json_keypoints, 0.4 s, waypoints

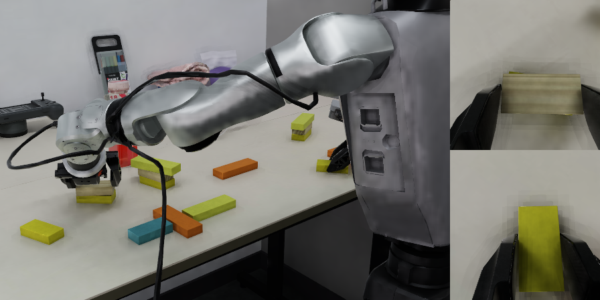R 225 -138 13, 55 43 -72, 60 -80 -1, 29. L 384 273 33, 57 -40 -72, -57 -82 1, 59. Camera -393 630 386, 73 -60 -34, -63 -77 0
{"right": {"points": [158.4, -189.2, 98.6, 209.9, -118.6, 12.8, 239.4, -157.8, 12.3]}, "left": {"points": [315.9, 320.7, 118.9, 362.0, 240.4, 33.0, 406.6, 305.4, 32.4]}}

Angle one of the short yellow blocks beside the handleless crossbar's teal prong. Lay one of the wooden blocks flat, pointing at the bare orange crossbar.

{"right": {"points": [158.1, -205.9, 148.4, 215.6, -143.6, 62.9, 228.5, -158.8, 62.8]}, "left": {"points": [301.4, 300.8, 165.6, 352.4, 231.0, 80.1, 377.4, 260.2, 79.8]}}
